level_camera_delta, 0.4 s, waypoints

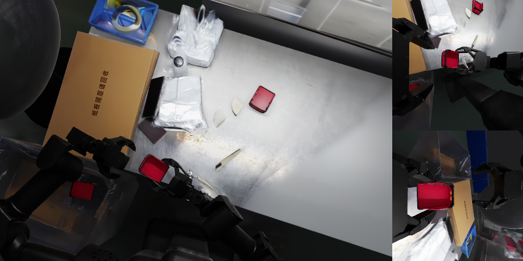R -154 1372 41, -75 47 46, 53 0 85, 76. L -246 1297 62, 40 88 -25, -49 -2 -87, 94. Camera 1502, -1 99 14, 100 1 0

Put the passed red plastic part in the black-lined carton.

R500500500500500500479 L549509502500505495501
